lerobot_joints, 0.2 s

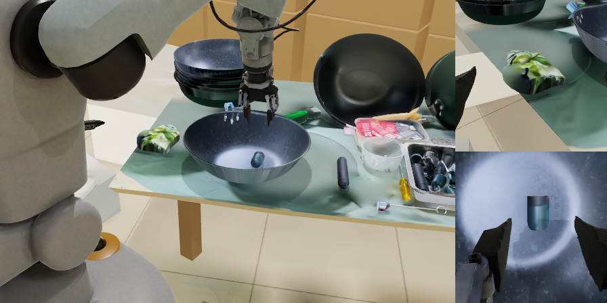R joints 63 72 -119 91 155 -31 20, 559 -117 127, 23 8 -97, 32 -95 0, 47. L joints 123 -74 -34 -134 -11 -9 0, 307 209 150, 96 -15 -23, -16 -99 -2, 92. Camera -386 -689 674, 71 50 -50, 58 -81 1
{"right_j1.pos": 62.6, "right_j2.pos": 71.9, "right_j3.pos": -118.8, "right_j4.pos": 90.5, "right_j5.pos": 154.6, "right_j6.pos": -30.6, "right_j7.pos": 19.6, "right_grip.pos": 51, "left_j1.pos": 123.4, "left_j2.pos": -73.8, "left_j3.pos": -34.3, "left_j4.pos": -134.5, "left_j5.pos": -11.0, "left_j6.pos": -9.1, "left_j7.pos": 0.3, "left_grip.pos": 100}

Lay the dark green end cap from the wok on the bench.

{"right_j1.pos": 60.8, "right_j2.pos": 72.2, "right_j3.pos": -118.7, "right_j4.pos": 90.1, "right_j5.pos": 154.4, "right_j6.pos": -29.3, "right_j7.pos": 19.9, "right_grip.pos": 53, "left_j1.pos": 123.4, "left_j2.pos": -73.8, "left_j3.pos": -34.3, "left_j4.pos": -134.5, "left_j5.pos": -11.0, "left_j6.pos": -9.1, "left_j7.pos": 0.3, "left_grip.pos": 100}
